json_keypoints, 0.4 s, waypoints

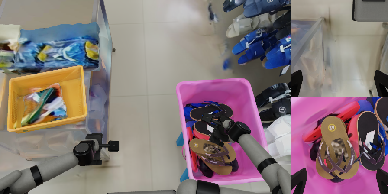R 372 -373 793, 13 18 -98, 85 -52 1, 89. L 309 176 803, 0 0 -100, -100 1 0, 89. Camera 29 -34 1921, 44 -2 -90, -6 -100 -1
{"right": {"points": [357.1, -394.8, 909.9, 325.7, -344.7, 792.2, 418.7, -401.3, 793.6]}, "left": {"points": [309.1, 176.0, 922.9, 254.9, 176.2, 802.8, 363.8, 175.1, 803.0]}}

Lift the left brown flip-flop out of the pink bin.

{"right": {"points": [343.6, -402.8, 903.8, 311.2, -353.7, 785.8, 401.3, -414.7, 785.9]}, "left": {"points": [308.9, 178.0, 921.9, 254.7, 178.2, 801.8, 363.5, 177.1, 802.0]}}
